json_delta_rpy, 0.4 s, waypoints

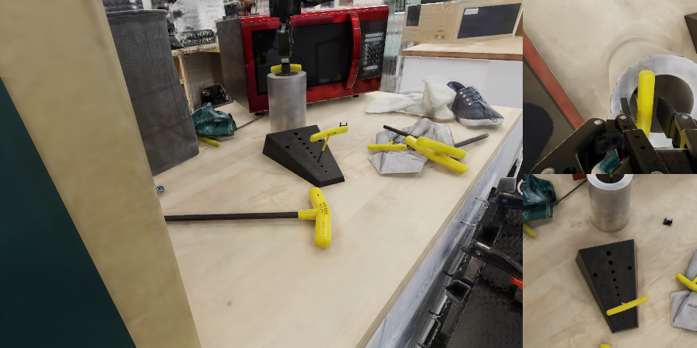R 708 -4 168, 0 0 -100, -58 82 0, 31. Camera 207 577 293, 64 -59 -50, -71 -70 -8

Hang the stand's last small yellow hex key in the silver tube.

{"arm": {"position": {"x": -26.4, "y": 16.7, "z": 39.3}, "rotation": {"roll": -0.1, "pitch": 0.3, "yaw": -0.2}}}
